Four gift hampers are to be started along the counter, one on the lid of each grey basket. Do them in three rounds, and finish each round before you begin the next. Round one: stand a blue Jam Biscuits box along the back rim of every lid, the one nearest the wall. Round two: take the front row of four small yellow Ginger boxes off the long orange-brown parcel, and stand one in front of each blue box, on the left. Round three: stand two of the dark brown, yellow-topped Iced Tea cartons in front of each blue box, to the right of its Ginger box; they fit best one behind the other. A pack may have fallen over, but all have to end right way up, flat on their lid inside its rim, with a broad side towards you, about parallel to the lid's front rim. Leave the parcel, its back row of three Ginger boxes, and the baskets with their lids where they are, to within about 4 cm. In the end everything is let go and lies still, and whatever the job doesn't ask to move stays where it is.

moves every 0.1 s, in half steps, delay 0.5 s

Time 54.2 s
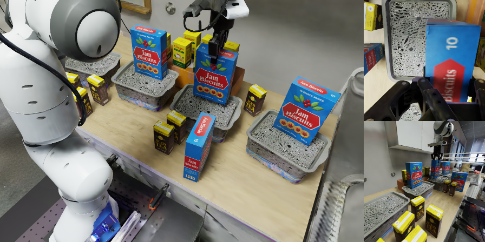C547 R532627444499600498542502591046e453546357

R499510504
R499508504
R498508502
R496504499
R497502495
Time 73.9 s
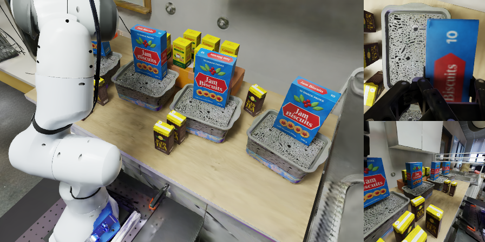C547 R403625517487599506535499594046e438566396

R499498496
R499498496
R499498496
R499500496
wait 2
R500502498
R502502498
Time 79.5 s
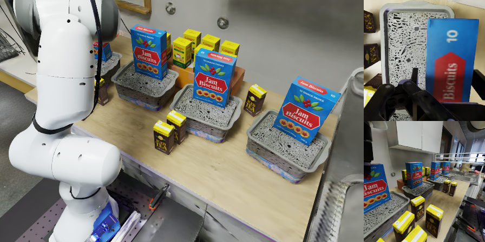C547 R403632517486599504536502593073e439566397

R500476500
R504452499500498498500
R509434498
R528426493500488498500
R545424490501480496500
R567440488503472494515
R588456488503466493515
R600468486504464491512
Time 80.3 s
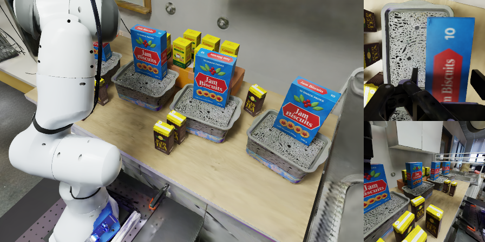C547 R404628516486599503536502593073e439566397

R607480484502462488500
R607486482502460488500
R603490481503462486500
R606494479505462487500
R610496480505460485500
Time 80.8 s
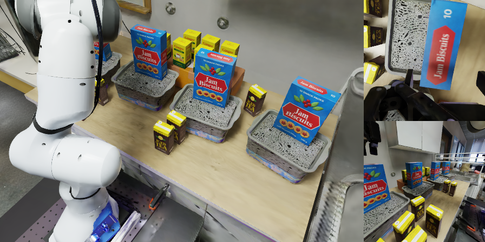C547 R412616515487599502523501597087e440566397

R608500476503462482500
R611504472503460482500
R610506470503460482500
R607506471503462482500
R609508472503462482500
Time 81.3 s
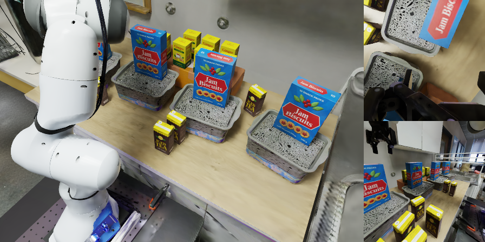C547 R430614514488599501500499600088e445565395

R611508472504460480500
R606510475506462481500
R608514476506462481500
R609518474506462481500
R609520472506460481500
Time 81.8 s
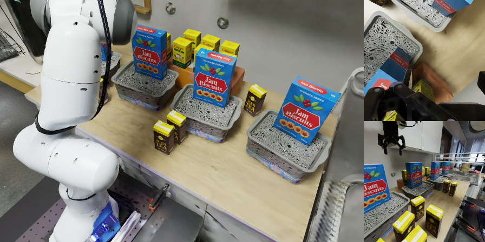C547 R447614511492600501477497597088e449564393

R610524468507460483500
R608528466507460483500
R605530463507462483500
R601532462506464481500
R597534459506464481500
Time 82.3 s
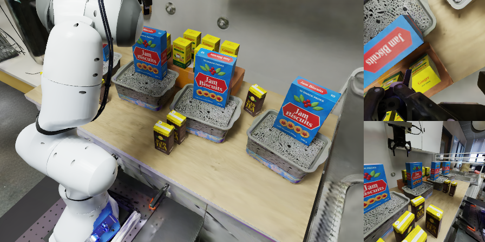C547 R465616509497600502455497589088e454562390

R595534459506464481500
R591540458505464483500
R585542461505468483500
R574542463505472485500
R561536467505476485500
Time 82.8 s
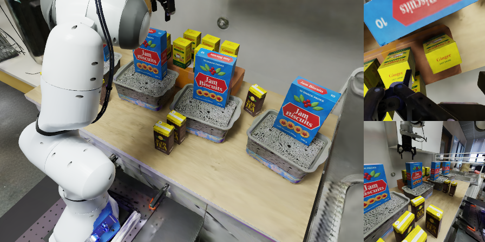C547 R483621506500600506436495577088e458560385

R544524472503482486500
R529522475502486488500
R521520477502490488500
R518522479502490488500
R518520479502492488500
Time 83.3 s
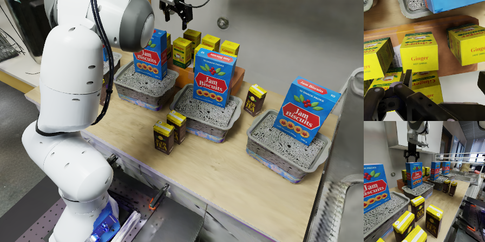C547 R498629502503600509423496564088e461559381

R518520479502494488500
R520518481502494490500
R520516481502494490500
R518514481502494490500
R517508483502494490500
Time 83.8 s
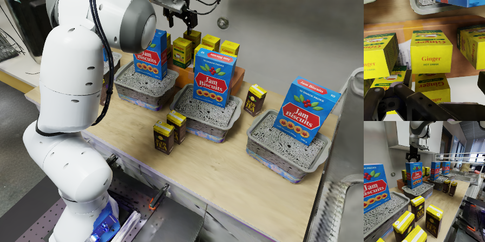C547 R501634501503599510419497559088e462558380

R513504484502494490500
R513502484502496490500
R513500486502496490500
R513500486502496490500
R511500484500496490500
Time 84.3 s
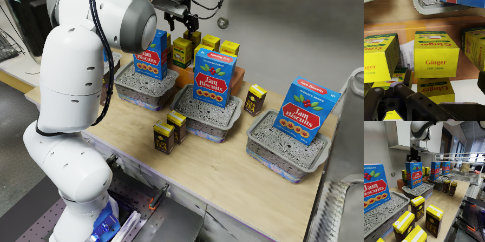C547 R503637501503599510419497558088e462558380

R505500485499498494500
R502502488
R499502494
hold
hold
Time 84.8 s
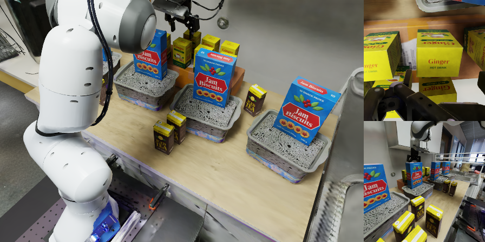C547 R504637500505599512418498557088e462558379

R501502504
R501500506
R501500506
R501500506
R501500506
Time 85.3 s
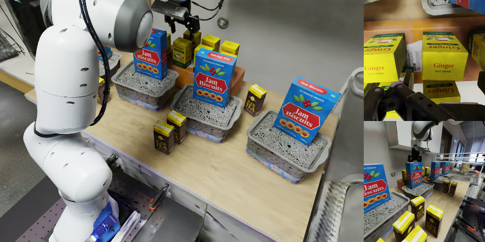C547 R504637498508599511417500556088e460556377

R501500506
R501500506
R501500506
R501500506
R501500506
R499502504
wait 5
R496516499
R496534497
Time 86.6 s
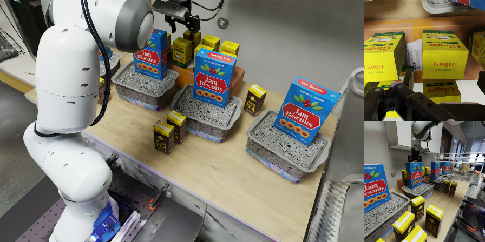C547 R505637499508599511417500556088e461557378

R496552497
R496564497
R498560498
R499552496
R501532494
R501516492
R501506492501502496460
R501502492501502496460
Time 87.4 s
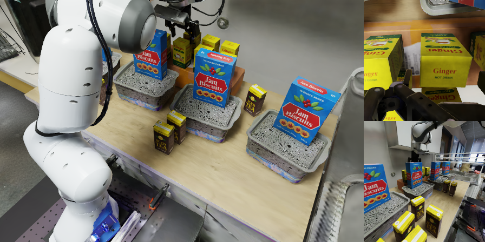C547 R504644499506599511417499556088e462558379

R501502492501502496460
R501502492501502496460
R500502492501502496460
R500502492501502496460
R500502492500502498460
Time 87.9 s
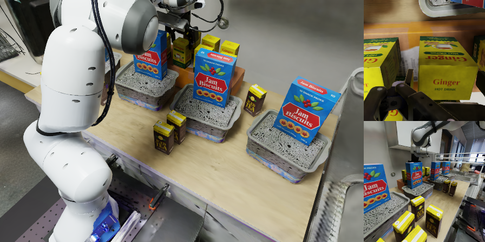C547 R504649499506599511417499555080e463559380

R501502492500502498460
R501502492
R501502492
R501502494
R501502496
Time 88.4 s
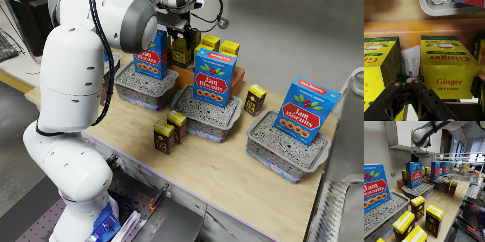C547 R504649499507599511417500555059e462559380

R500490498
R500478498
R499452496
R497428495
R494388489504498501490
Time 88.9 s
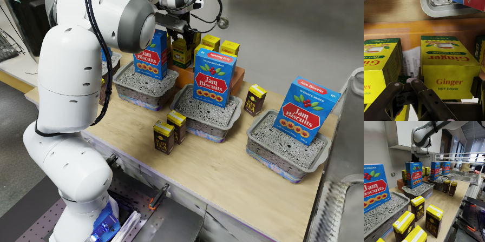C547 R504649499508599512417500556059e462558379

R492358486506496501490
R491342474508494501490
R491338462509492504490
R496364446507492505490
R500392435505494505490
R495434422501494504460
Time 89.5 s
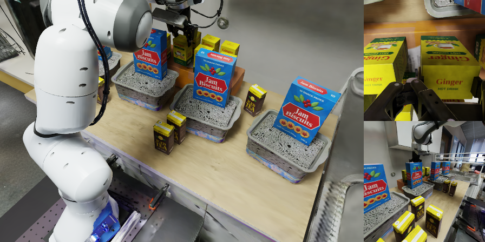C547 R505641497510599511418502557059e460556376

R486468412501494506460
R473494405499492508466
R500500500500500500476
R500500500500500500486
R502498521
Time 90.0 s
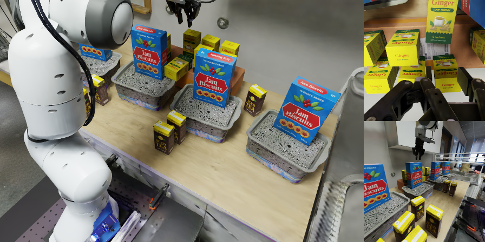C547 R507617488513598515418502557037e452549367

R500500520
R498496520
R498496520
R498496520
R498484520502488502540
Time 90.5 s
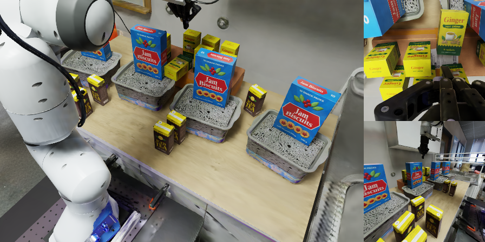C547 R507615478514598513418504557000e447546359

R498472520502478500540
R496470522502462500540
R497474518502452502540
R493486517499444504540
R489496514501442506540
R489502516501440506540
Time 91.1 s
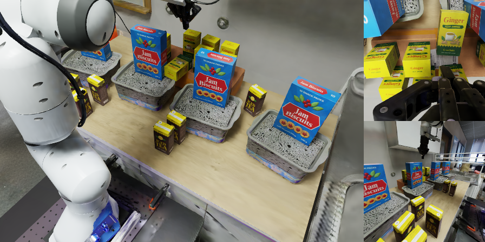C547 R507615478514598513417504556008e447546360

R489506516501440506537
R488510518501438506527
R488512518503440507518
R488512520503440507508
R490512520503440505500
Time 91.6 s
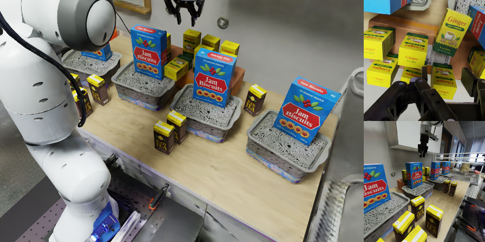C547 R507613479512598516405507531055e448546360

R490514520505440505500
R490514520505440505500
R490514520505440505500
R490514520505440505500
R488512520505440507500
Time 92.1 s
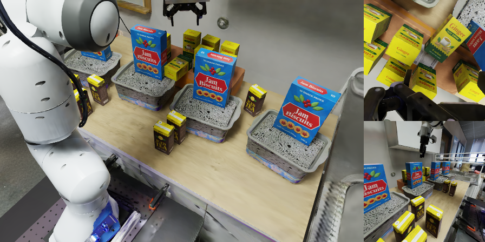C547 R506616480506599516400506496088e449547361

R488512522505440507500
R488512522505440507500
R488510522503440507500
R488510520503440507500
R486508520503442507500
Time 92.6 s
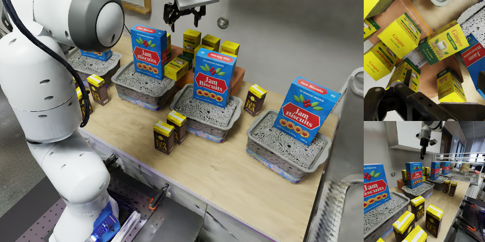C547 R505620480500599516408506462088e451547362

R486508520502442509500
R486508518502440509500
R486508520502440509500
R486508520502440509500
R486508520502440509500
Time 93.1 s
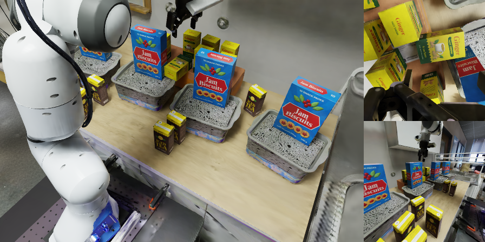C547 R504625481496599514426507433088e453549364

R486508518502440509500
R488508518500440508500
R491508517500440508500
R493510517501440506500
R497510516501440506500
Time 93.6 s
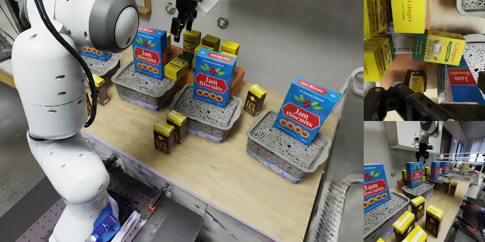C547 R503629482492599511453506412088e456550367

R497512516501440504500
R497510516501440504500
R497510516499442504500
R497510514499442504500
R497512514499440504500
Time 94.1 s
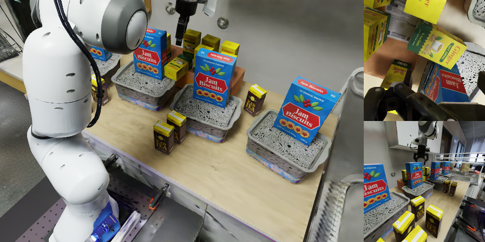C547 R501633483487599506486504401088e459553371

R497514514501440504500
R497514514501440504500
R495516513501438504500
R495518513499438504500
R495520515499438506500
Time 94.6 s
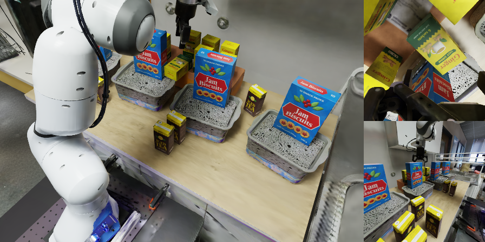C547 R501637484486599500520503402088e462555374

R495526515499438506500
R495530515499438506500
R495532515501452506500
R495530513501464506500
R497524514501476504500e531520508
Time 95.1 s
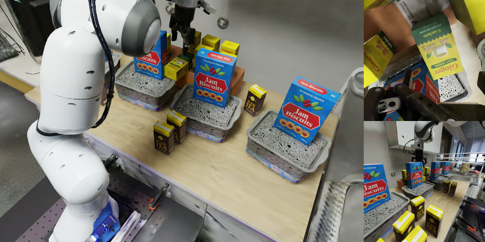C547 R500642484488599495553502415088e465558377

R499518514503482505500e532520504
R497514516503484505500
R499512514505488505500
R501512515505488505500
R499514514505488505500e529516497
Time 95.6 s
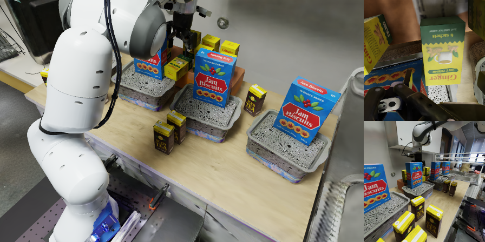C547 R499649485490599489575501433088e467561380

R500508512503490505500e527514497
R500504510505492505500
R500500508505496505500
R500496510505496505500
R498494510504496503500
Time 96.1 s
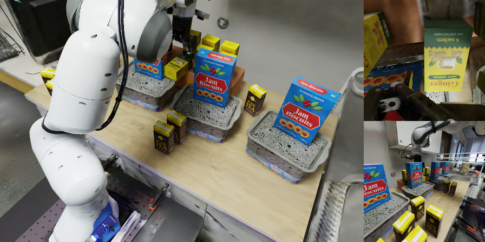C547 R499653485490599488579500438088e470563381

R498494510504496503500
R499496508
R501498506
R503498505
R502500502
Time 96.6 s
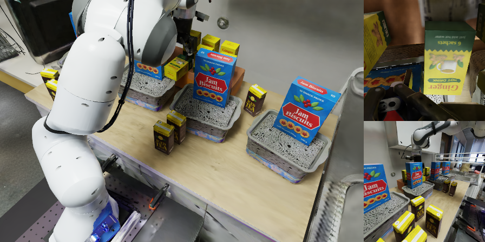C547 R499654486490599488580501440088e473564380

hold
hold
hold
hold
hold
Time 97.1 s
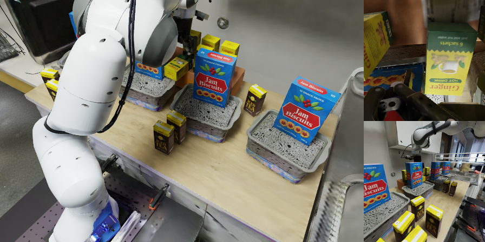C547 R499653486490599489581502442088e473564380

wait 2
R500508492
R501516482498502500500
R501528482
R501538482
R501546486e520506490
R500548488e524510490
R500544490
R500540492
R500528492499504496500
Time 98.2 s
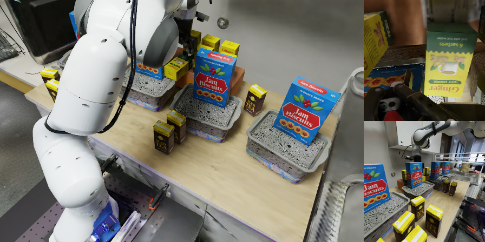C547 R499655486489599489581503442088e474564380

R497516493499504496500
R497508493499504494500e506498491
R500504492499504494500
R500504492499504496460
R500506490499504496460
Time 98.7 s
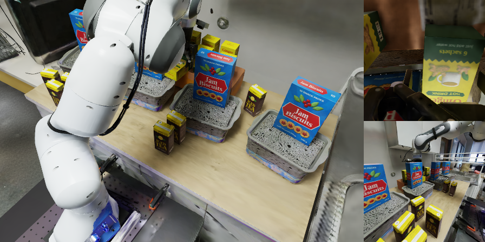C547 R499662485488599489582504442088e477566380

R500506492498504498460
R499504494500502498460
R498500498500502498460
R498502498500500498460
R498502498500500500460
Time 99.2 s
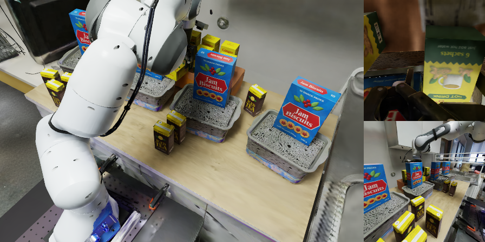C547 R499663485489599489581503442079e478567379

R498502498500500500460
hold
hold
hold
hold
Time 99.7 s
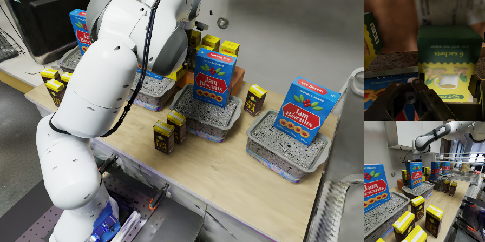C547 R500664484490599489581502441057e479567379

R498488498
R498476498
R499452496500496500490
R499426496500494500490
R497386493502488500490e491476474
R498352491504484501490e488472467
R505332487506486501490
R514328478508490500490
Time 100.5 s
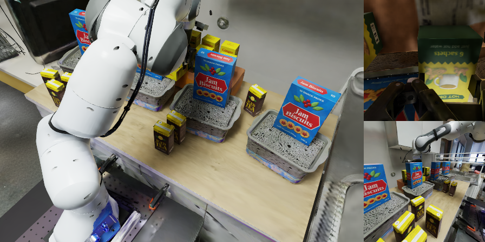C547 R500663485490599489581502441057e478566378

R518334457508500500490
R515340440508508500490
R511348419506516499490e430434419
R504358403507522497490e402430416
R499374386505528495490
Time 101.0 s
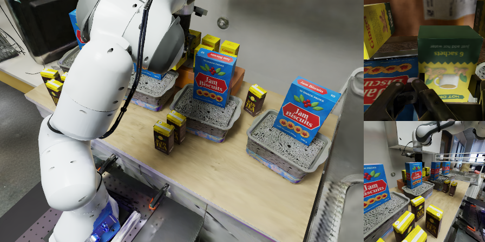C547 R498646483492599491583502445057e476562373

R497386375503532493490
R503412374502532490490
R507428379500532488490
R505432389502530488490e347480461
R504440391507530493490
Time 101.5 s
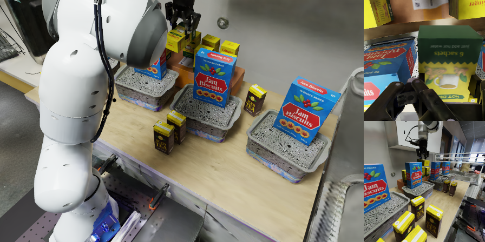C547 R501621474492600498578505437057e466552362

R503452397509528498490
R502466403508526500490
R503480407506526501490
R505488411506524501490e442502452
R506492416508524501490e454502451
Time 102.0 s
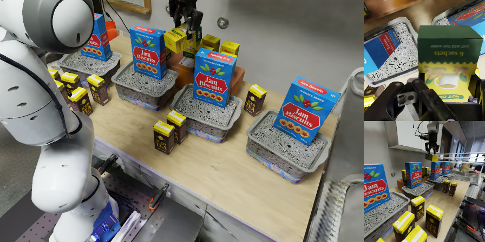C547 R504610454496600499561502420057e440544355

R509502422507526503490
R513510429508528501490
R514516436508528501490
R517526444507526503490e486502465
R518532448507526503490e496500467
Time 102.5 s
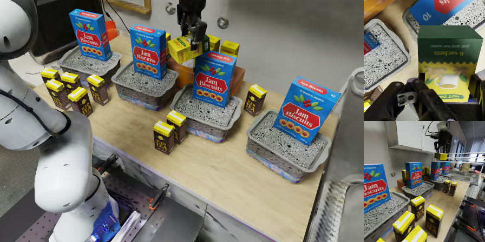C547 R508608434497600501543502410057e426544349

R523536452506526503490
R527540454504524503490
R531542455502522502490
R533542457500520502490e521496484
R539542456500522502490e527496485
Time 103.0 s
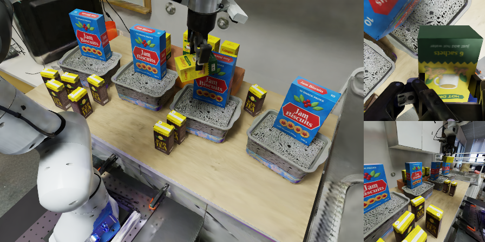C547 R514615417495600503523504403057e421544343

R543544457500522502490
R544546463499520504490
R545548466499520504490
R547550466497520504490
R549548465497520504490
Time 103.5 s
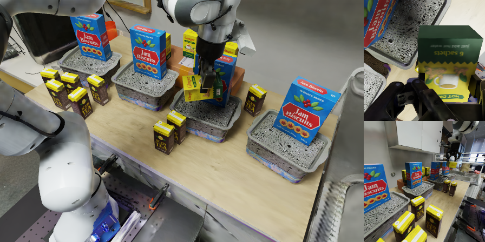C547 R519626405493600505505506400057e422544340

R552550461497520504490
R555550459497520504490e558496503
R555550459497520504490e561498501
R556552460497520504490
R556552464497520504490
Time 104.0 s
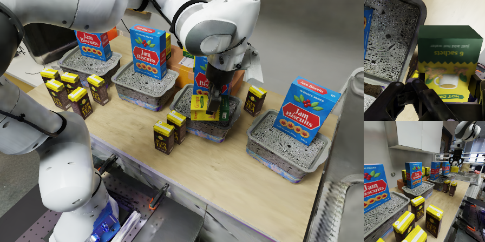C547 R525639395490599506489505401057e427543339

R555552468497520504490
R555554466497520504490
R558556462497520504490
R558558460497520504490
R556562462497518504490
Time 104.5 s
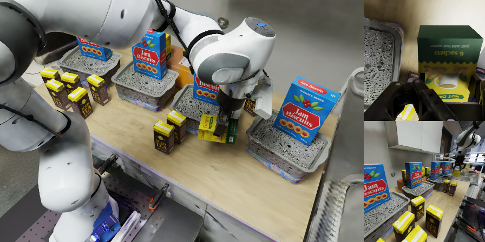C547 R532651385488599507472504404057e435543340

R553564467497516504490
R550560473497514504490
R546546484499510504490
R540538495
R536528505
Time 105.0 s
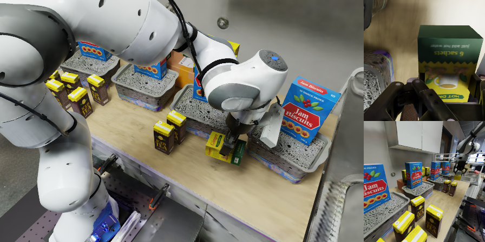C547 R539664376486599508458502409057e445543342

R535522511
R532518514
R530514514502500498490
R530510514
R528508513
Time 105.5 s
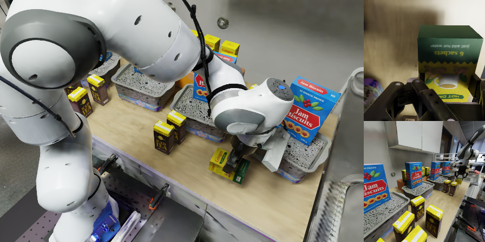C547 R542677369484598508450499414057e455545343

R526508513
R526508515
R524504515
R524500515
R524494515
